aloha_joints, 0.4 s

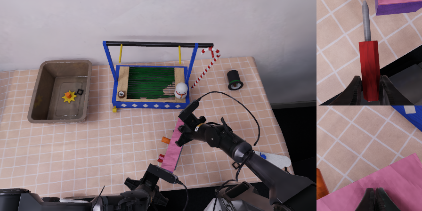R joints 23 75 -33 22 23 -35, 256 -154 101, 39 33 -86, 64 -77 0, 0. L joints -89 91 -57 21 50 -71, 61 -18 100, 26 -15 -95, -52 -86 -1, 16. Camera 4 -29 856, 43 -5 -90, -8 -100 2
[-1.561, 1.596, -0.991, 0.364, 0.879, -1.246, 0.16, 0.410, 1.303, -0.572, 0.377, 0.400, -0.612, 0.00]

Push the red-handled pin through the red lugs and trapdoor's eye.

[-1.537, 1.618, -0.982, 0.367, 0.830, -1.234, 0.00, 0.404, 1.308, -0.560, 0.402, 0.402, -0.641, 0.00]
